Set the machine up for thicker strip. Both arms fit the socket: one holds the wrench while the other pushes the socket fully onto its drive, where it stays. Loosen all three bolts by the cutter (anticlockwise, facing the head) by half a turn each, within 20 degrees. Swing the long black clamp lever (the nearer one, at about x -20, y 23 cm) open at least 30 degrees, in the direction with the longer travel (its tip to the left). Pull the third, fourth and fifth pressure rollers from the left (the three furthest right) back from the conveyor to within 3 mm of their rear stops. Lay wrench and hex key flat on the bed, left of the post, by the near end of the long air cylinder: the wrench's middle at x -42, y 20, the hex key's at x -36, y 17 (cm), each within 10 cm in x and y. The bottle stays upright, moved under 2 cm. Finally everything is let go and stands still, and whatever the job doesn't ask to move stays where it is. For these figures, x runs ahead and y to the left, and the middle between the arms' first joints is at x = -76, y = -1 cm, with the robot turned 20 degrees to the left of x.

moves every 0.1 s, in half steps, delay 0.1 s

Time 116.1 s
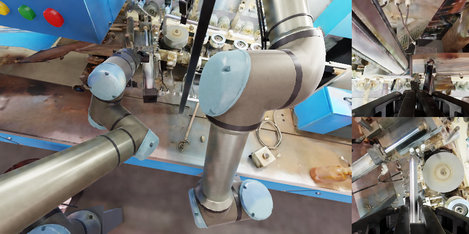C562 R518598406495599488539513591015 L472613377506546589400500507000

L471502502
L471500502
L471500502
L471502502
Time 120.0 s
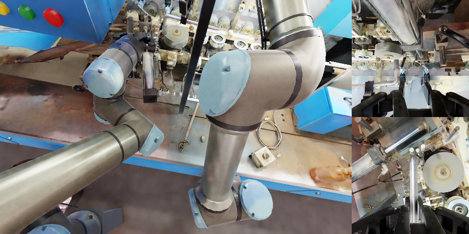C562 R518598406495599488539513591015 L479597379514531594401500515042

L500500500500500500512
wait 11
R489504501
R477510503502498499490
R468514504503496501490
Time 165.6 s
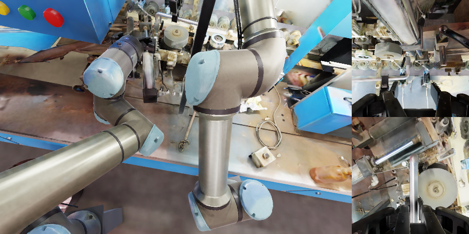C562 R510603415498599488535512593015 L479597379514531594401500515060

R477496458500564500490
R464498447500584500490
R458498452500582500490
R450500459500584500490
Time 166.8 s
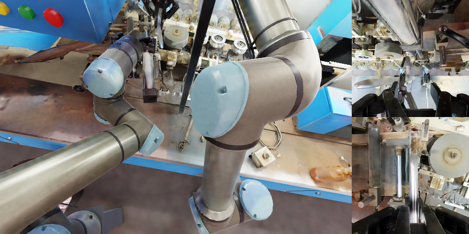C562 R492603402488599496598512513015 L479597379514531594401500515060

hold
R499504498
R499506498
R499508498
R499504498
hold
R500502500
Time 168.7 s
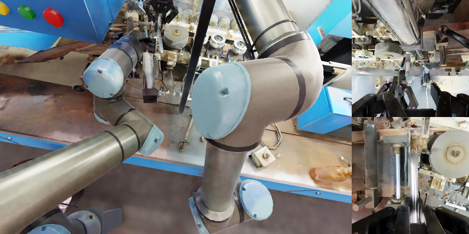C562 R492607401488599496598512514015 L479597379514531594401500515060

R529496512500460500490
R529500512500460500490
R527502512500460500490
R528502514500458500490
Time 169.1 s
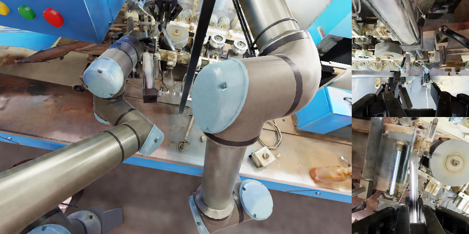C562 R497606403490599493593512536015 L479597379514531594401500515060

R527500517500458500490
R527502517500460500490
R524502519500460500490
R524502519500460500490
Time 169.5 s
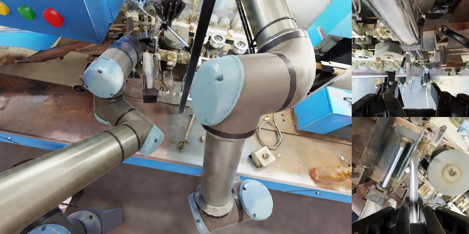C562 R502606406491599491580512558015 L479597379514531594401500515060

R515500515500474500490
R506500506500488500490
R494496497500510500490
R488494491500520500490
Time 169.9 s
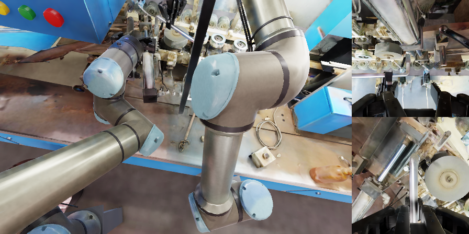C562 R504606408493599490571512569015 L479597379514531594401500515060

R488488491500522500490
R491482491500516500490
R493480495500512500490
R492482493500512500490
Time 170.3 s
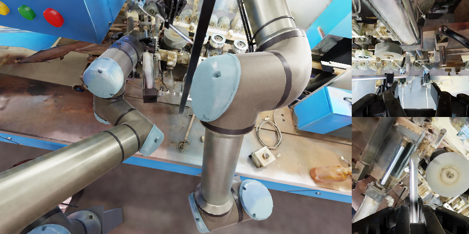C562 R503605406492599490579512560015 L479597379514531594401500515060

R504486498503488501490
R515492503503466501490
R525494509502450499490
R526496511500450500490
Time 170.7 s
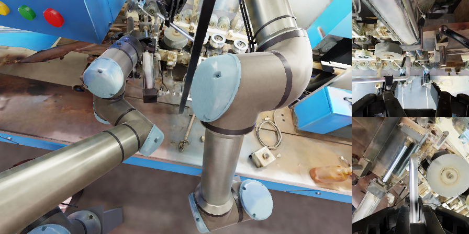C562 R504603406492599490572512568015 L479597379514531594401500515060

R523502513500450500490
R521502514500450500490
R513504511500470500490
R506506506499488498490
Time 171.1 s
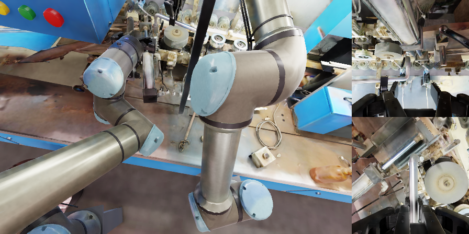C562 R508602408496599489548512587015 L479597379514531594401500515060

R501504502
hold
hold
hold
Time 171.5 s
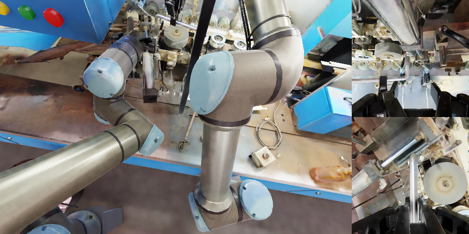C562 R508603409497599488546512588015 L479597379514531594401500515060

hold
R499504498
R499506498499498498490
R499510498
R500508500
R500514500
R500512500
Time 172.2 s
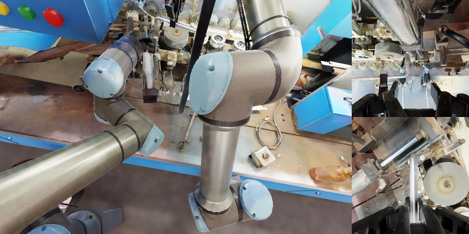C562 R508605408498599487546512588015 L479597379514531594401500515060

R500514500
R502518499
R501516497
R501512497
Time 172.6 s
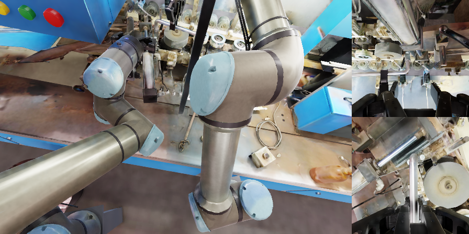C562 R508608409498599487546512588015 L479597379514531594401500515060

R500506500
R500504500
R500502500
R500504500
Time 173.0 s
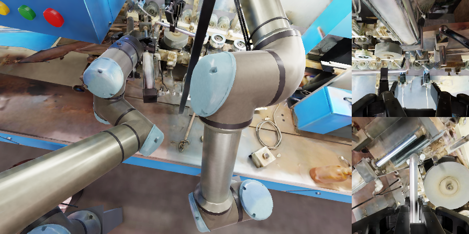C562 R508610409498599487546512588015 L479597379514531594401500515060

R502502499
R501504497
R503504501502496499490
R505502504502492499490
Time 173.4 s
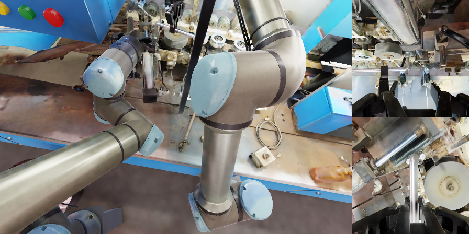C562 R508611409498599488546512588015 L479597379514531594401500515060

R506502506502490499490
R506504506500490500490
R505506504500494500490
R504506503
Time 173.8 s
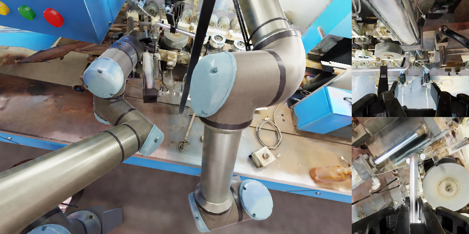C562 R509612409499599488541511591015 L479597379514531594401500515060

R502504499
hold
hold
hold
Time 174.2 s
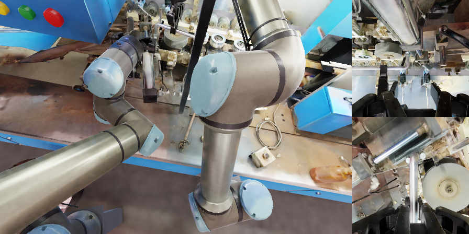C562 R509613409499599488540511591015 L479597379514531594401500515060

hold
R503498510500486500490
R504498520500474500490
R506500528498464501490
R506502528498464501490
R506502528499464503490
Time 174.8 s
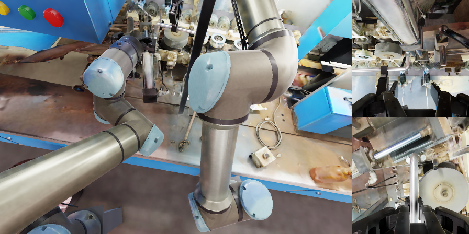C562 R510612413500599488525512596015 L479597379514531594401500515060

R504504528501464502490
R502504529499464503490
R500504530498464501490
R499502519498478501490
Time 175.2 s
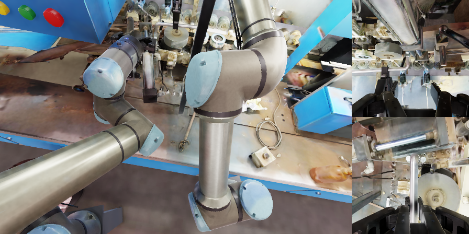C562 R511612418502599488503512599015 L479597379514531594401500515060

R500502509500490500490
R498502483500522500490
R496502468500544500490
R491500455500562500490
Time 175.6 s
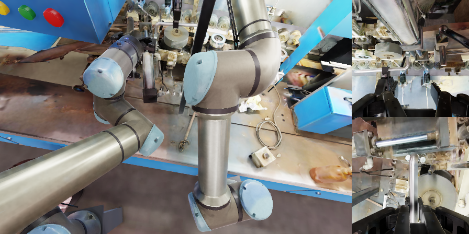C562 R511612418502599487503512599015 L479597379514531594401500515060

R487500455500562500490
R482500458501562502490
R477500458501562502490
R484498475501538502490
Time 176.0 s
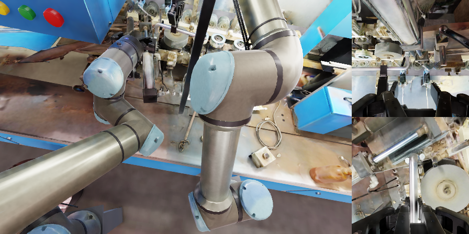C562 R509612410497599488541512590015 L479597379514531594401500515060

R492496489500516500490
R499496503500494500490
R502496504500492500490
R502498504500492500490
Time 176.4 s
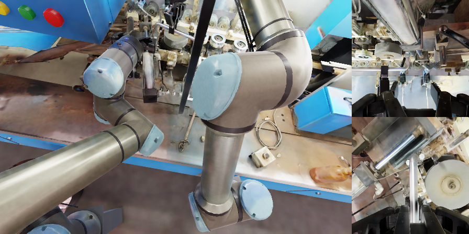C562 R508611408495599489550512586015 L479597379514531594401500515060

R501496502
R501494502
R501492502
R501492502
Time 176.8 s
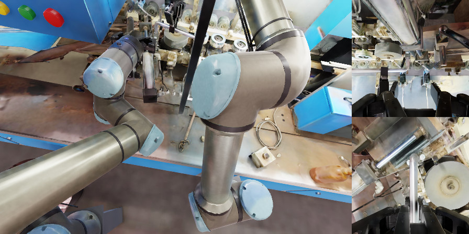C562 R508610408496599489548512587015 L479597379514531594401500515060

R501492502
hold
hold
hold
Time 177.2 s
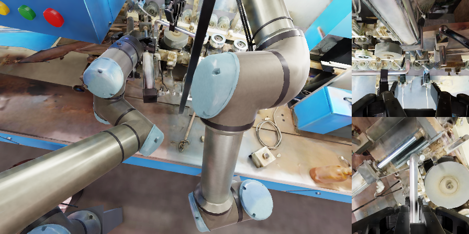C562 R508609408496599489548512587015 L479597379514531594401500515060

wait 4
R483500477499536498490
R467500456498572496490
R448498446498594496490
R447494456499590498490
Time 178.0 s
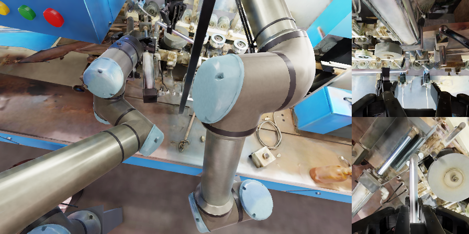C562 R505609404494599489570512570015 L479597379514531594401500515060

R452496471500570500490
R461496478501556502490
R471496488501534502490
R479498491501526502490
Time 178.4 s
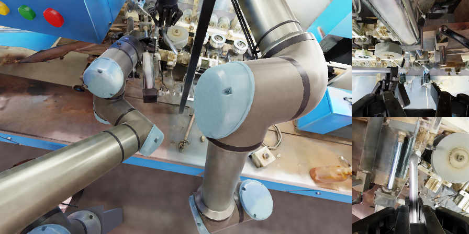C562 R497609399490599492593512535015 L479597379514531594401500515060

R489498497500510500490
R494502497
R497502499
R499508498
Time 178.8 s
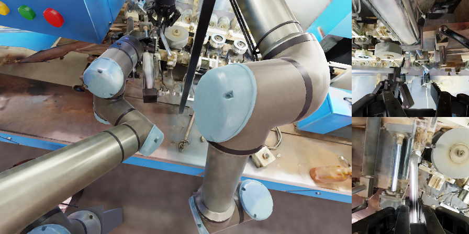C562 R495609398490599493595512527015 L479597379514531594401500515060

R499506498
R499506498
R499504498
hold
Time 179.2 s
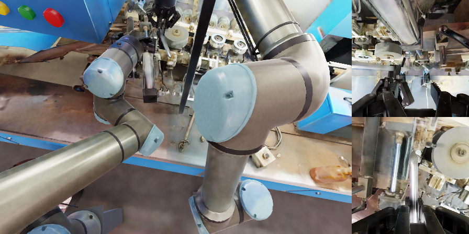C562 R495611398490599493595512527015 L479597379514531594401500515060

R502504499500496500490
R504504500500492500490
R509506500500490500490
R509506500500490500490
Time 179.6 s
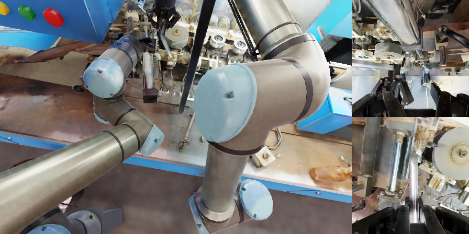C562 R495611398490599493595512530015 L479597379514531594401500515060

R506506499500494500490
R503504501
R500504500
hold
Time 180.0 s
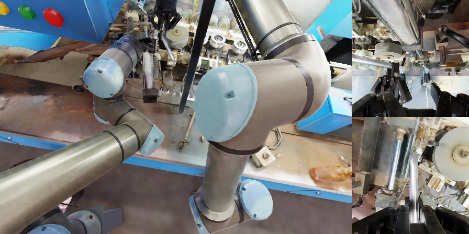C562 R496612398490599492593512534015 L479597379514531594401500515060

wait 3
R501498502
R501494502
R501490502
R501488502
R500486500
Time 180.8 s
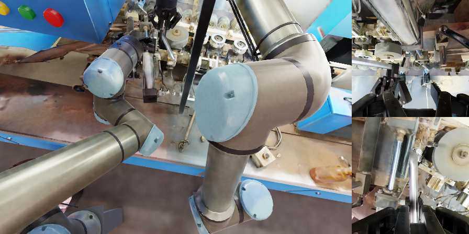C562 R497611398490599492593512534015 L479597379514531594401500515060

R500486500
R500488500
R500496500
hold
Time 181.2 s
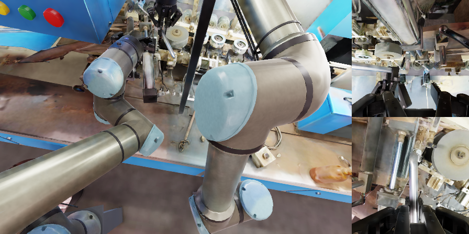C562 R497609398490599492593512534015 L479597379514531594401500515060

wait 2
R494500501494506494490
R488500500489514488490
R488502500490512490490
R495506498495506496490
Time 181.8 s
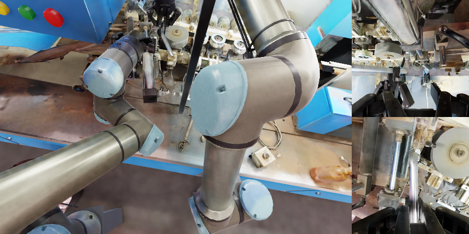C562 R496609398494599489595509529015 L479597379514531594401500515060

R499506498
R499506498
R499504498
R499502498
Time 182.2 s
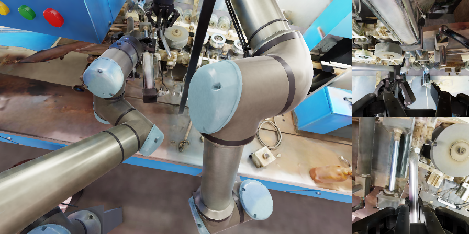C562 R495610398495599487596508527015 L479597379514531594401500515060

R502504499500496500490
R504504500500492500490
R507506501501488502490
R508506502501488502490
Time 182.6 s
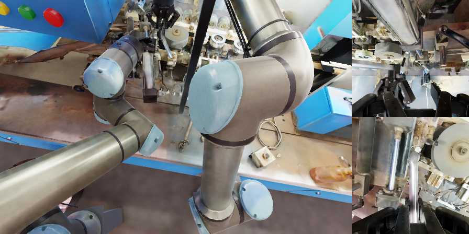C562 R496611398495599487595509530015 L479597379514531594401500515060

R505506502500492500490
R503502501
hold
hold
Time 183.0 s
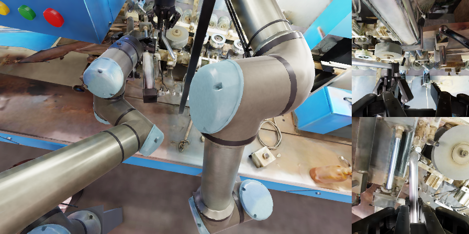C562 R497612398496599487594509534015 L479597379514531594401500515060

hold
hold
R498496501
R498494501
R498490501
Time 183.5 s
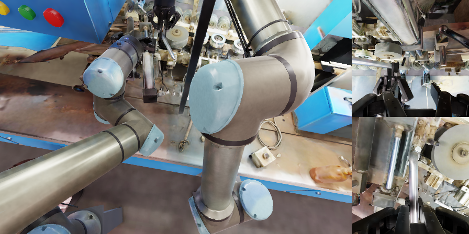C562 R497612398496599487594509534015 L479597379514531594401500515060

R499490498
R499486498
R499486498
R499490498
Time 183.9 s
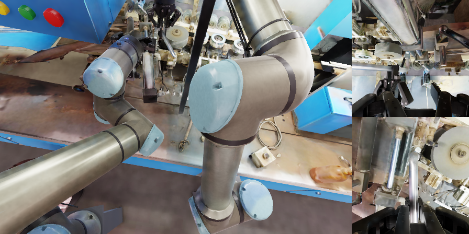C562 R497610398496599487594509534015 L479597379514531594401500515060

hold
hold
hold
R492502498497508499490
R486502496496516497490
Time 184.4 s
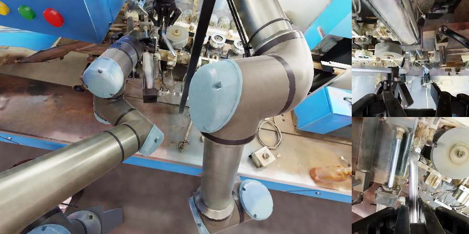C562 R497609398496599487594508534015 L479597379514531594401500515060

R487504498496514497490
R495506498497506499490
R500508500
R499506498
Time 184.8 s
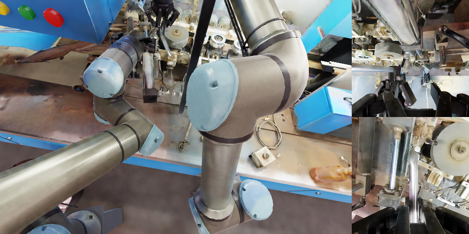C562 R495610398496599485596508527015 L479597379514531594401500515060

R500508500
R499506498
R504504498500496500490
R506502499500492500490
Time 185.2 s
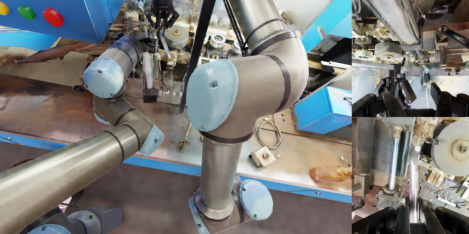C562 R495611398496599485596508528015 L479597379514531594401500515060

R510502501500488500490
R510504501500490500490
R507506501500494500490
R503506501
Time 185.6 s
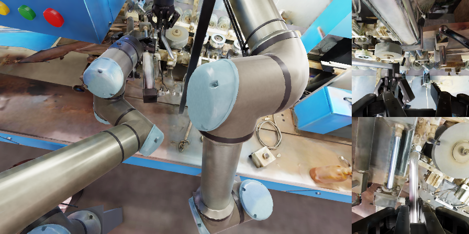C562 R496612398497599485594508533015 L479597379514531594401500515060

hold
hold
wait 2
R511500508504484503490
R521502514506468506490
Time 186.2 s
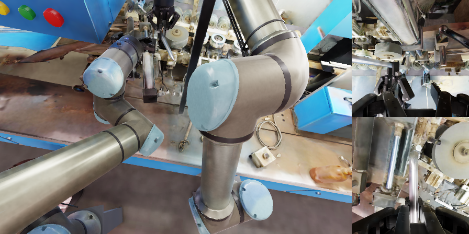C562 R497613398497599485594508535015 L479597379514531594401500515060

R530502518507456508490
R528502519507456508490
R526502522507456508490
R524502523505456509490
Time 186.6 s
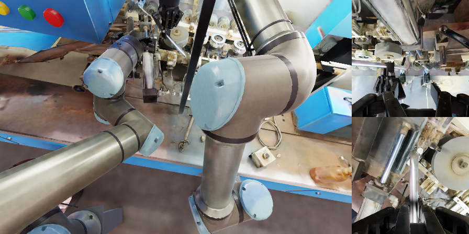C562 R502613401496599488581510557015 L479597379514531594401500515060

R523502526505458509490
R521502525503458510490
R518502529503456505490
R516502530501456502490
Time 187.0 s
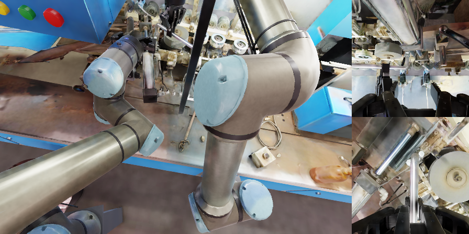C562 R506613405494599489563512577015 L479597379514531594401500515060

R515500531500456500490
R514500529498456501490
R512500530498454501490
R512500530500456500490
